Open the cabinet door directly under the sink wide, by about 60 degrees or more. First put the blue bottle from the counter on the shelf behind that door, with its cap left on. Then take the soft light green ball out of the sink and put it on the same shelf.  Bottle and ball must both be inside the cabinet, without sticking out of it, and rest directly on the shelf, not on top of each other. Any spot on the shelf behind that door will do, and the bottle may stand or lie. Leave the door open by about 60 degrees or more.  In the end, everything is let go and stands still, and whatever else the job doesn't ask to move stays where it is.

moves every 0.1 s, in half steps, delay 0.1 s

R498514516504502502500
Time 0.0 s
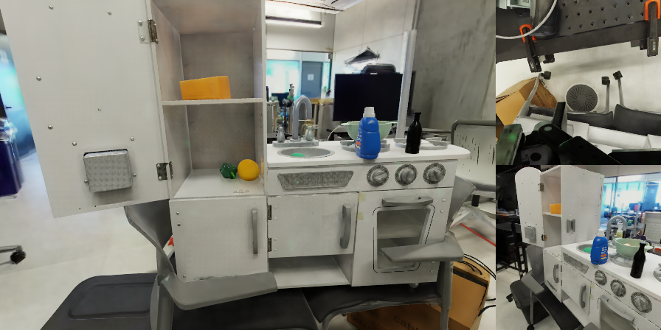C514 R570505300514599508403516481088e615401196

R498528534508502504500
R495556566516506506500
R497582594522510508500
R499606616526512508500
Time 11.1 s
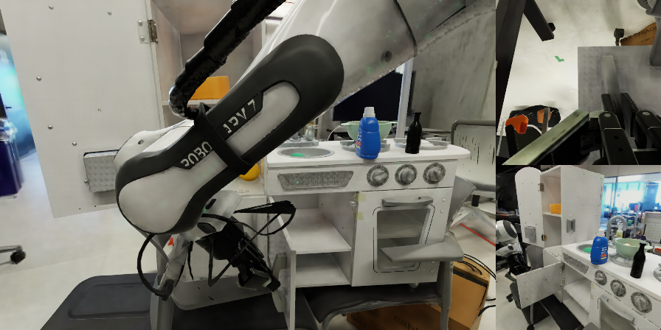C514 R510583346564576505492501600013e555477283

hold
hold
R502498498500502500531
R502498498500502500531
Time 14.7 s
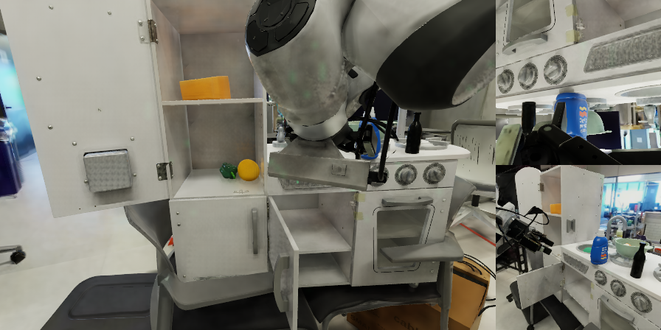C514 R550526374537549579409501542088e589412266

R626428535520438496500
R600432533518448500500
R578438533518456502500
R546448529514468504500
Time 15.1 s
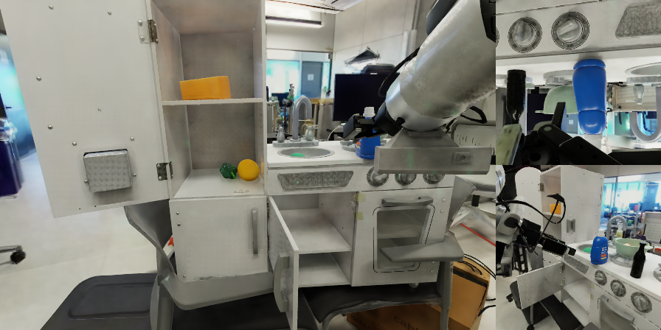C514 R571520378512542590401503512088e601404258

R524456528512476506500
R502464524510486506500
R490468522508494506500
R484470520506498506500
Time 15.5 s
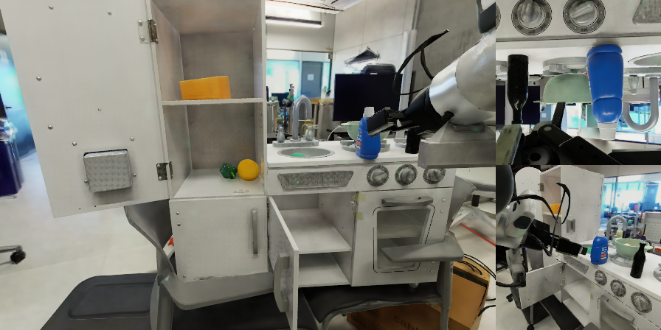C514 R576518379503540592400503502088e604403256

R484470520506498506500
R484470520506498506500
R484470520508498506500
R486472520506500504500
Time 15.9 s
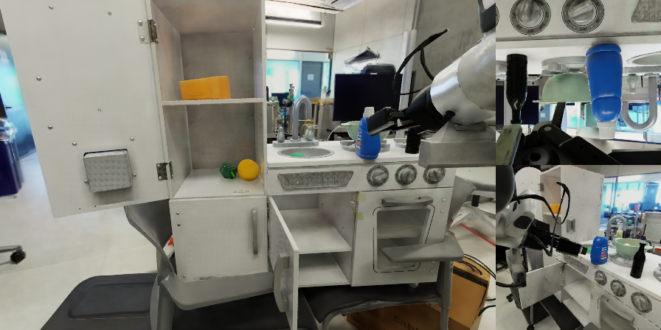C514 R575517379502539592400501502088e604403256

R488480518
R492490514
R498500508
R502506504
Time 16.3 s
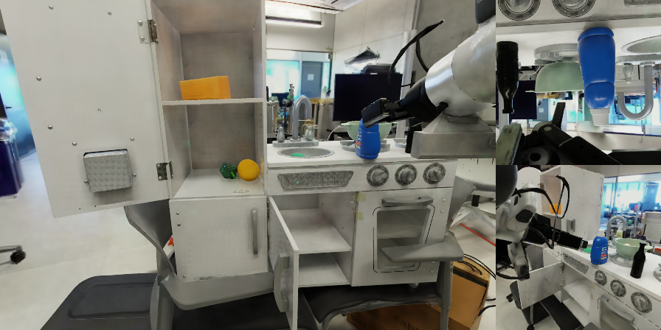C514 R573513381501537593400500501088e604402255

R504508502
R502508502
R502508502
R500508502
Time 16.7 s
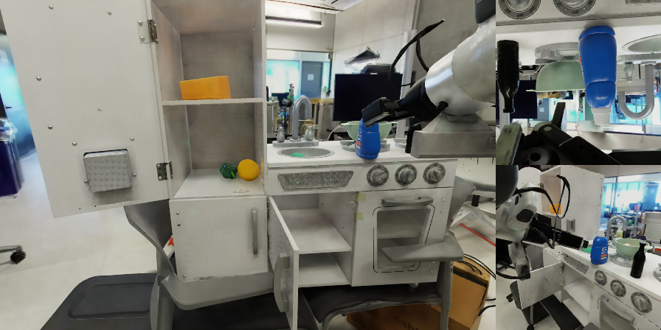C514 R574514381502537593400500502088e604402255

R500506502
R500504502
hold
hold
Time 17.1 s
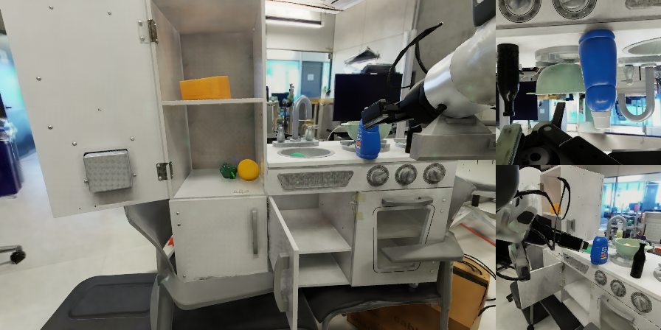C514 R574515382502538593400500502088e604403256

hold
hold
hold
R500506520500504500500
R500514540500508500500
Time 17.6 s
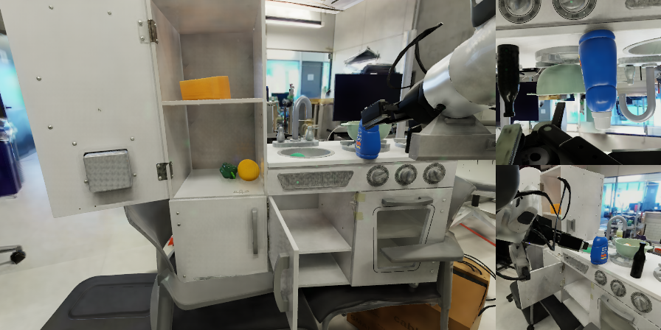C514 R574514382502538593400499503088e603403257

R501528574500512498500
R503542598500512496500
R505550610500508496500
R505556612e507566604
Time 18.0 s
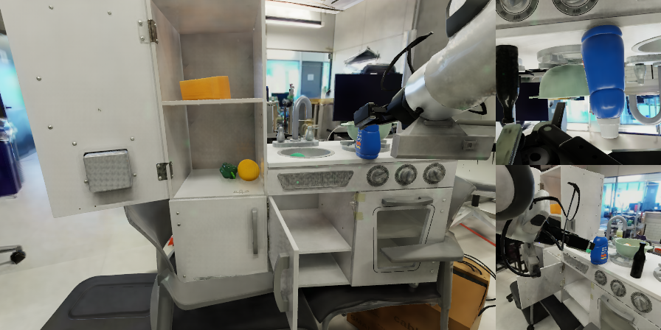C514 R574517392508537592400499509088e603407264

R505548592e515558586
R505538574
R503522546
R498510526
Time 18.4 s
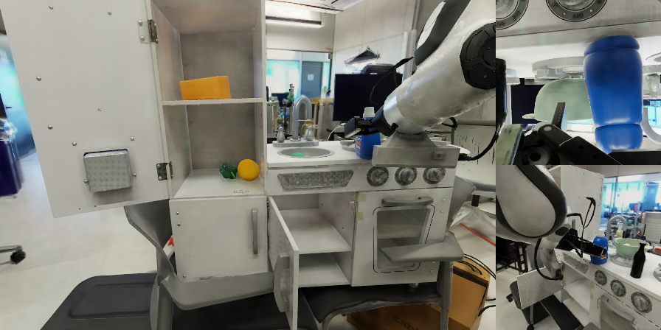C514 R576524404510538592401499511088e603414274

R494502512
R496498506
R498496502
hold
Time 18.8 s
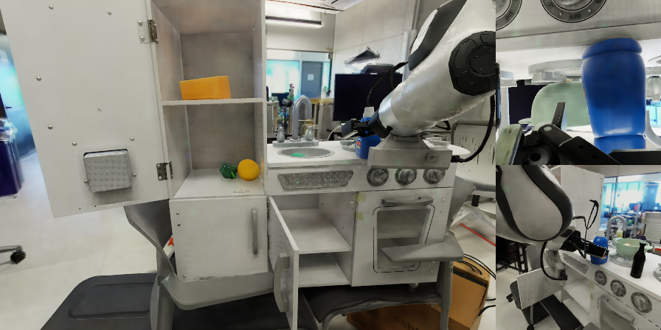C514 R575524405509538592401499511088e603416276

hold
hold
hold
hold
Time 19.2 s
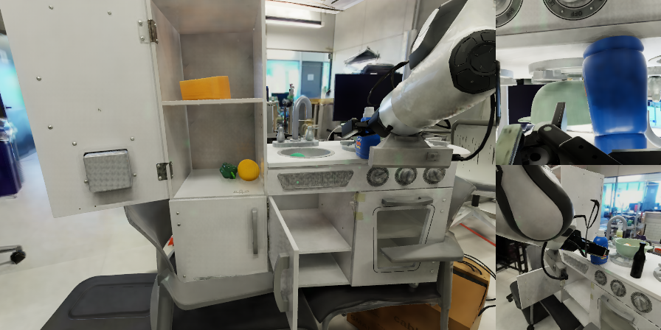C514 R575524405509538592401500510088e604416276

hold
R498502500500498500460
R498502500500498500460
R500502500500500500460
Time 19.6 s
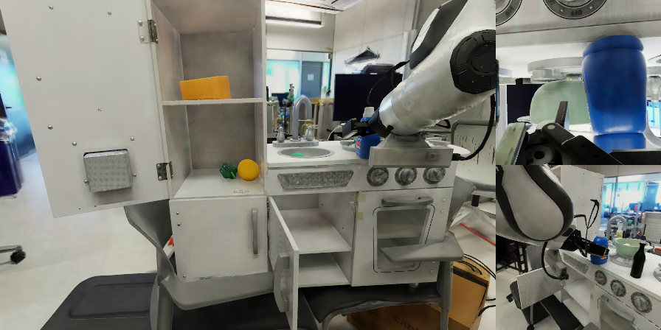C514 R575524405509537592400501509074e604416276

R500502500500500500460
R500500500500500502460
R500500500500500502460
R500500500500500502460
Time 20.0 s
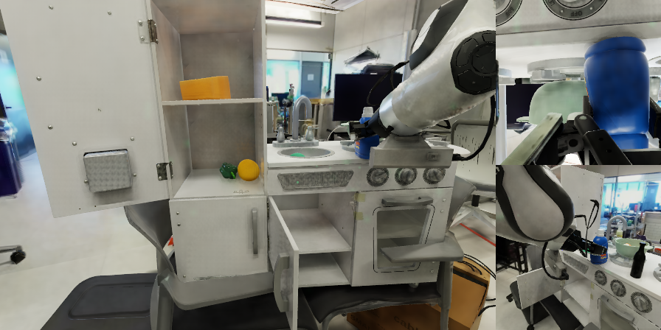C514 R575524405509537592400501509043e604416276

R500500500500500502460
R500500500500500502460
R500500500500500502460
hold
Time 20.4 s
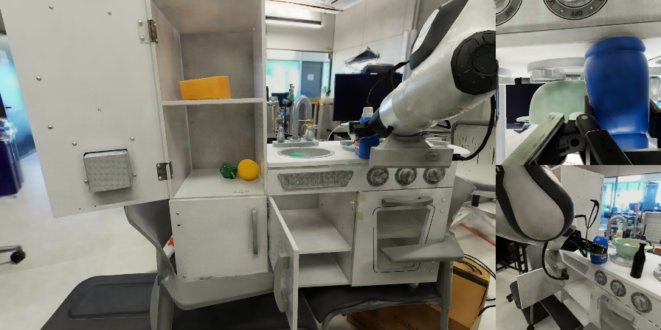C514 R575524405509537592400501509043e604416276

hold
hold
hold
R498482494
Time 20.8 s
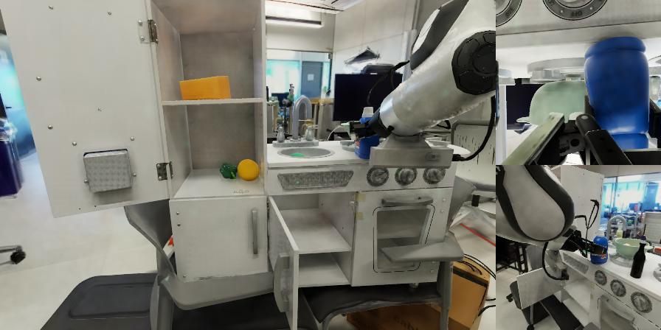C514 R575524405508537592400500509043e604415276

R498464490
R486450478
R476440466500502498490
R457452446500506498490
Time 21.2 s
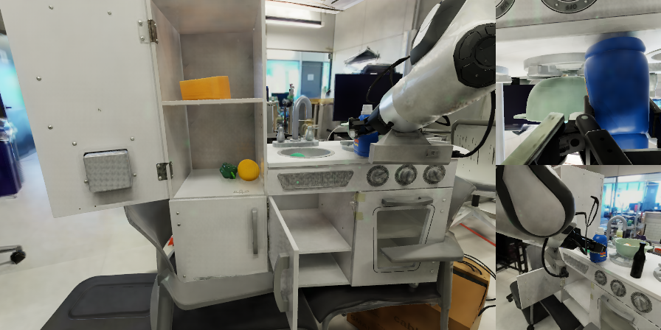C514 R573520405507538592400498508043e604414275

R443468427500508496490
R419484407500508494490e481468450
R407490395502510492490e475470452
R413496393502510490490
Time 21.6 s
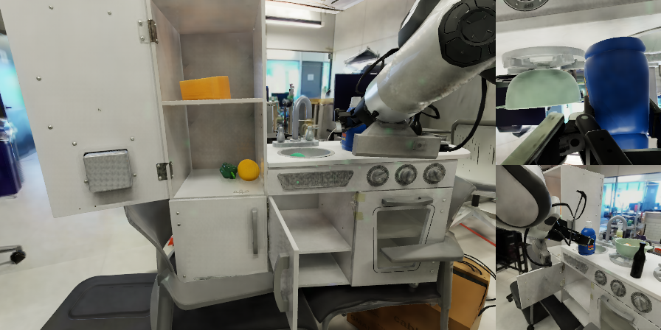C514 R559518396507538592400496509043e601411271

R425502399500512490490
R447524415500510490490
R465546432502510490490
R491578454502510490490
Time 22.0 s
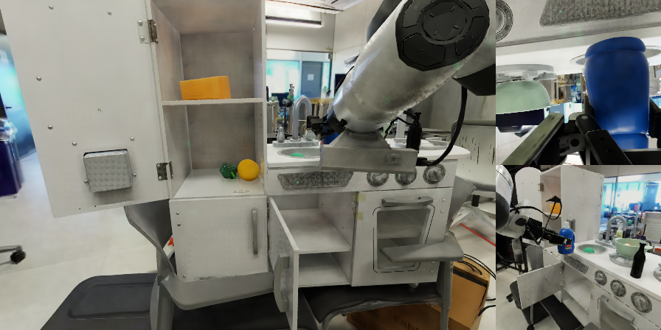C514 R544521384508538592401497510043e596412270

R506606474500510492490
R514640490500510494490
R514660500500508494490
R508672510502504496490
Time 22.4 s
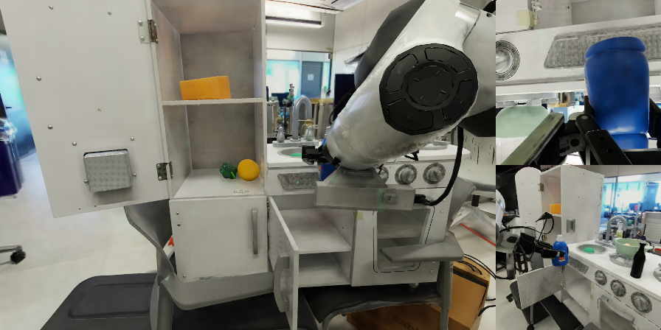C514 R545538380512539591401499513043e592419277

R504678518504504496490e475630604
R502674520504504496490e481638598
R502668520504504496490
R502646520
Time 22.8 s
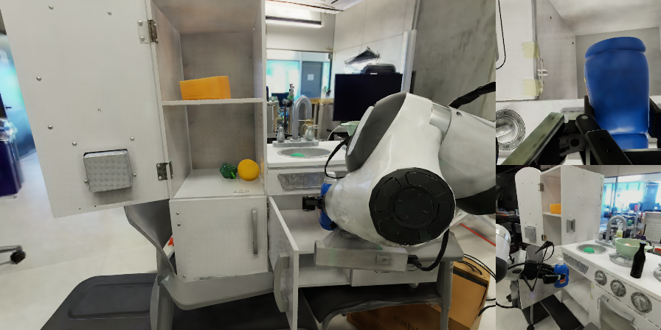C514 R545564380512539591401499513043e589435289

R502622518
R504586518e514592544
R506560516e524572536
R508532512
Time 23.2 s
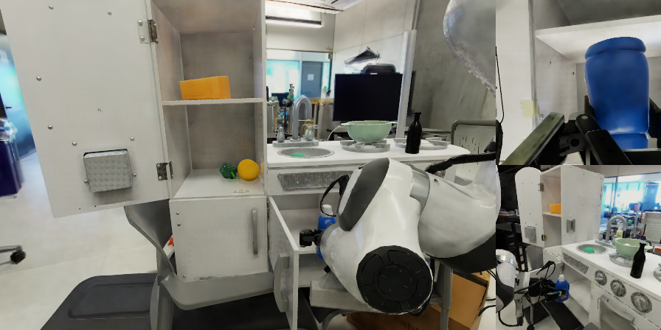C514 R544580382512539592401498513043e589449297

R510516508502502494490
R508502504502502492490
R504496502502500492490
R504494500502500490490
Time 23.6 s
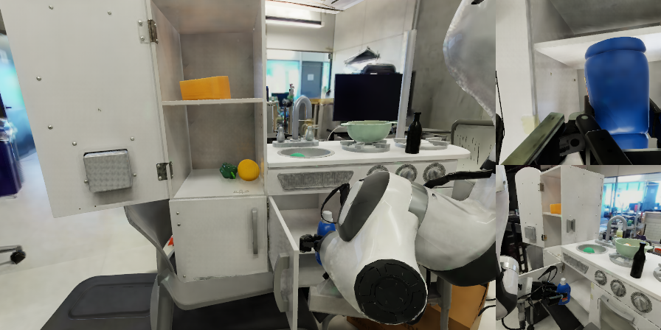C514 R545583383512539591401496514043e591453299

R506496498502500490490
R508498498500502492490
R508502496500502494490
R506502496
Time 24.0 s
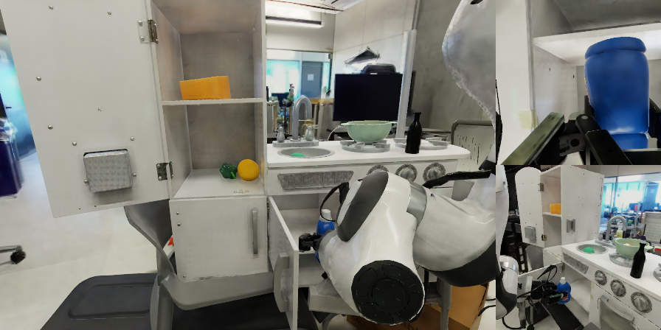C514 R545582383512537592401499514043e591454299

R506502496
R504500496
R504500496
R504500498
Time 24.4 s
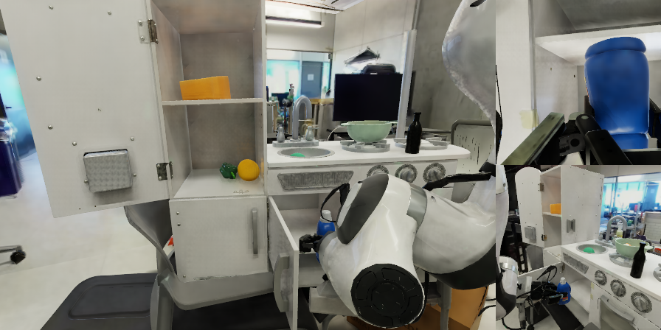C514 R545582383513537592401500514043e591454299

R504498498
hold
hold
hold
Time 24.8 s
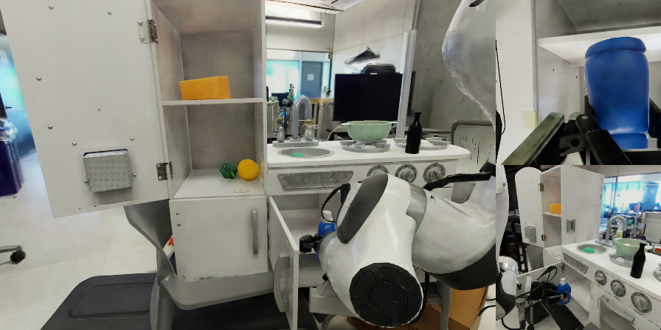C514 R546583383514537592401500515043e591454299

hold
R502498520
R506500540
R511504578
R513510606e532548520
R513520626e532566524
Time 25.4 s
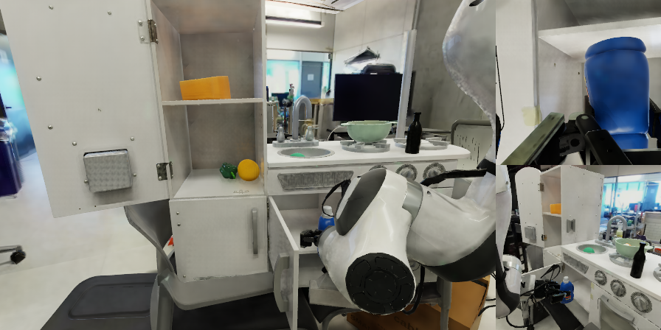C514 R548580390516537592401501517043e593456300

R510528634
R506534636498494502490
R502536636500494502490
R499534632500492502490
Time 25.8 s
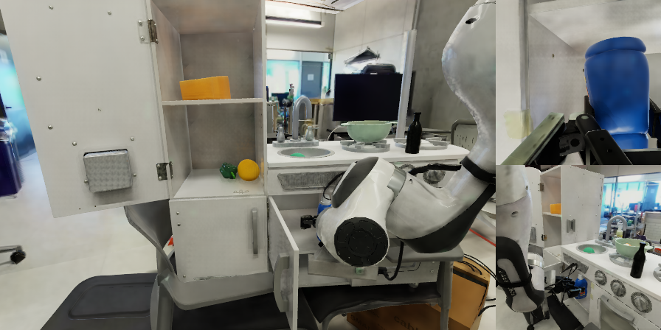C514 R552581408517538591402501518043e597463303

R499534626500492500490
R497542608502492500490
R497548592502492500490
R493554566502492498490e468600496
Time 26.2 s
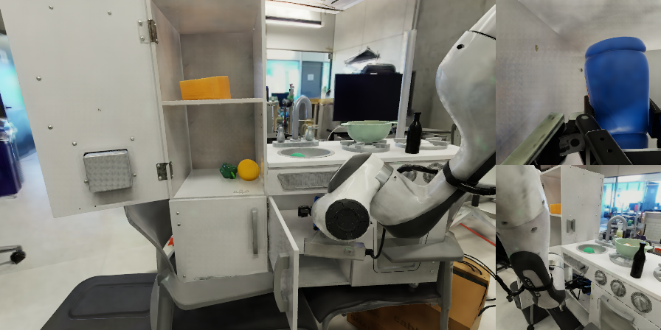C514 R554583424516539591402500518043e598473304

R489556546502492498490e466590492
R486544528502492498490
R480528518502494498490
R482518512502494498490
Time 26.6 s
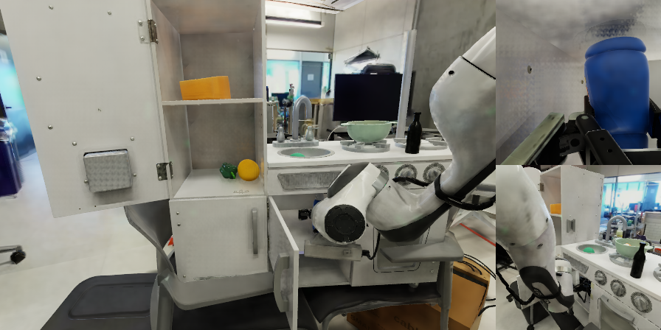C514 R554588428516538591401500517043e596482304

R486512510
R488512506
R490512504
R492512502
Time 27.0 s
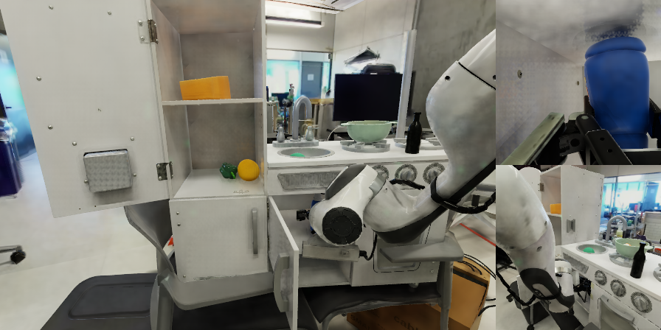C514 R553589429514538591401500515043e595484303

R494508502
R498506502
hold
hold
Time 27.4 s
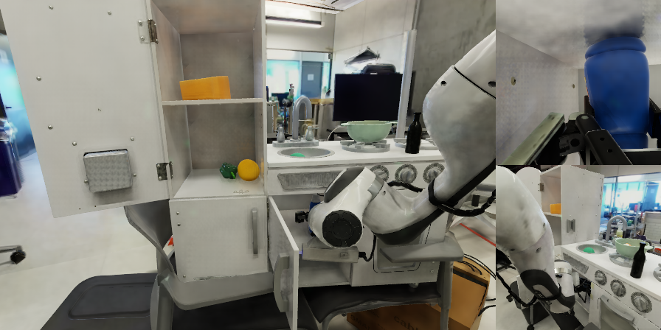C514 R552590429514537592401501514043e594485303

hold
hold
hold
R500500498500500502516
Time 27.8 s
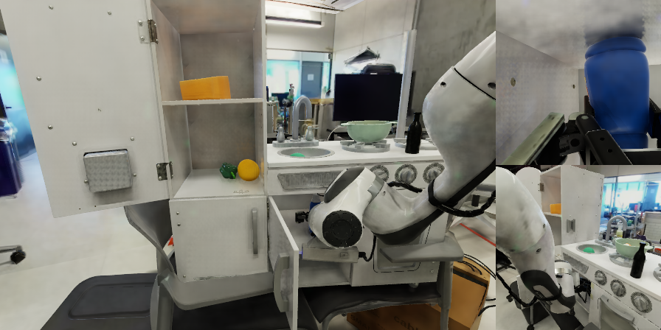C514 R552590430514537592401501514043e593485303

R500500498500502502516
R500500498500502502516
R500498498500500502509
hold
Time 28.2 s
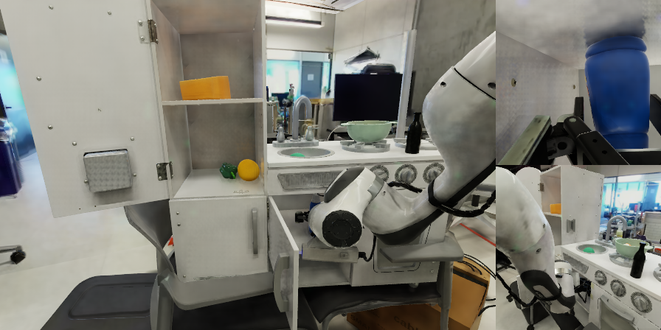C514 R552590430514538592401501514059e593485303

hold
hold
hold
hold
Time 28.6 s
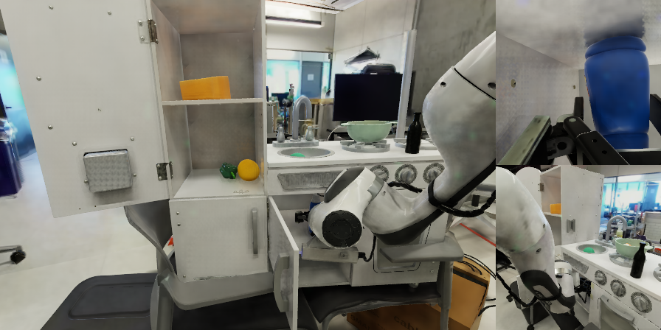C514 R552590430514538592401500515059e593485303

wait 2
R498492480
R496484460
R495468424
R495450396502496498500
R495434370502494498500
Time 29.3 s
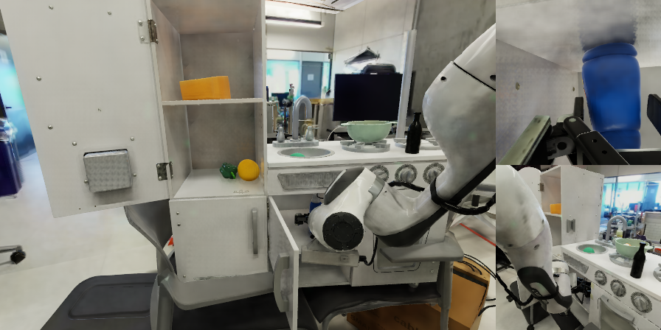C514 R551590423513539591401499515059e594478303

R498424354502492498500
R500418350502492496500
R502416348502492496500
R502408364500492498511
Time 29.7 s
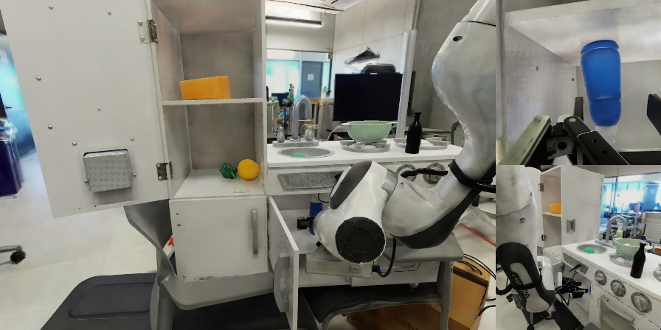C514 R549583404511539591401499512059e594461301

R499400380498494498511
R501382414492496500508e544370456
R503368440486498500500e555372451
R504348462478498500500
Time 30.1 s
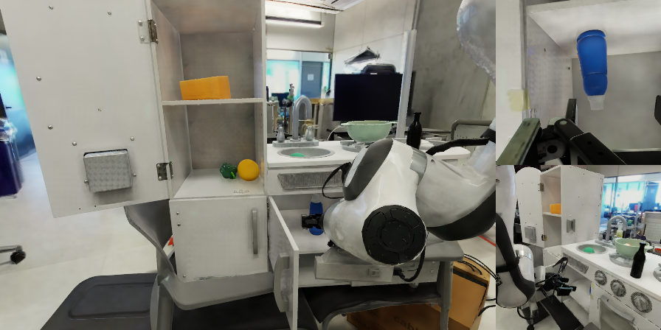C514 R547570391507543590400498509070e597444296

R502334476472496498500
R498320482468496496500
R494314484468494496500
R490326490468492498500
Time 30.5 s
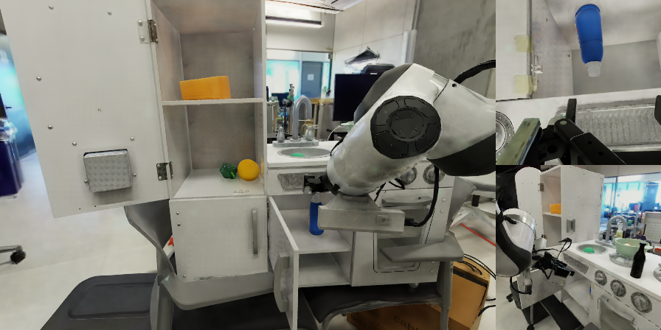C514 R547548389506557582400498509070e604427287

R490342496468492500500
R490372520464490504500
R488398542460488508500
R485434546470488508500
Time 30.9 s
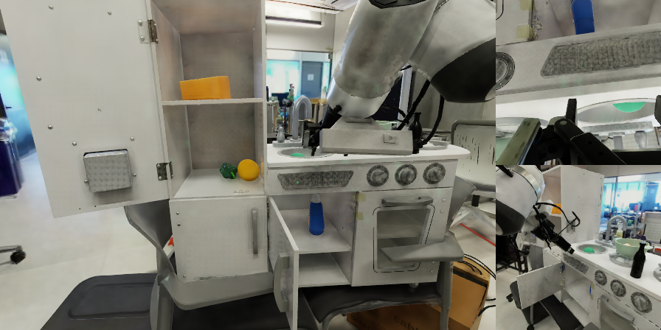C514 R546527389503572569400496508070e608417278

R481462572468486512500
R477484588464484518500
R469500612456480524500
R468510636452478527500
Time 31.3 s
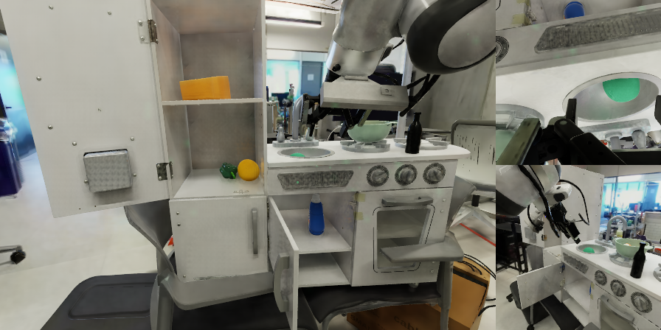C514 R545520398495583555401491505070e613420281

R470520634454478525500
R469524626458480526500e507660608
R471524600466484524500e487638586
R473522578474486518500
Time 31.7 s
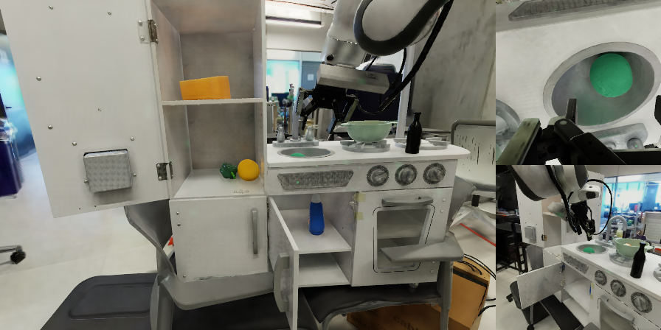C514 R544521414482591537402481500070e617434293

R477516550482490512500
R480508530488492508500
R486504518492494504500
R492502512494496502500
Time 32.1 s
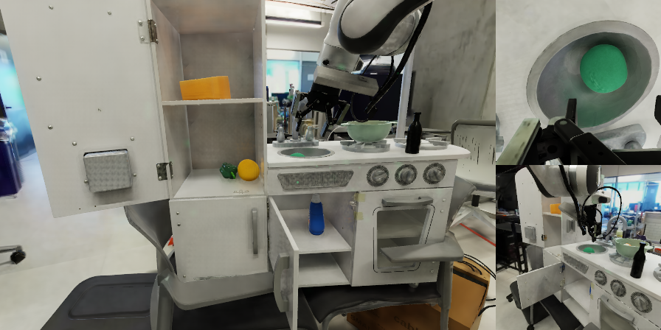C514 R541523419477592531403477498070e616444298

R496502508494496502500
R498502506494496502500
R500502506
R500502506
